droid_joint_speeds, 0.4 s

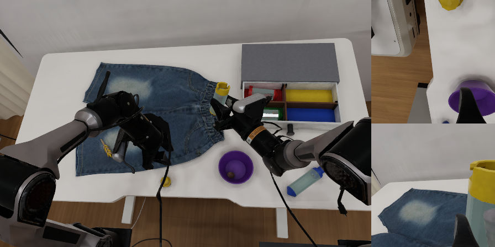R joints 42 121 -44 4 -68 22, 374 20 187, 77 63 -12, 54 -73 -41, 35. L joints -17 95 -52 -23 58 -92, 228 163 156, -19 -33 -92, 98 -5 -18, 35. Camera 1 1 856, 41 15 -90, 5 -99 -14

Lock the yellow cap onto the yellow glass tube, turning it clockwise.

[0.00, 0.00, 0.00, 0.00, 0.00, 0.00, 1.00, -0.20, -0.10, 0.25, 0.39, -0.21, -0.05, 0.64]
